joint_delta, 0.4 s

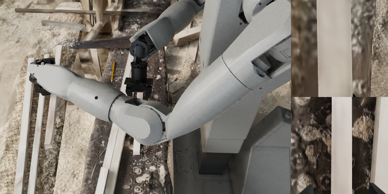R joints -13 -35 52 116 17 -51 58, 345 37 62, 0 50 -87, 100 -1 -1, 47. L joints 41 11 -44 -60 -26 32 71, 681 -33 41, 3 -41 -91, -99 -13 2, 24. Camera 291 809 1024, 2 -64 -77, -100 -4 0

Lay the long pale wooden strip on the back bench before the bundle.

R510526511467514514479502 L496486506536504481473476
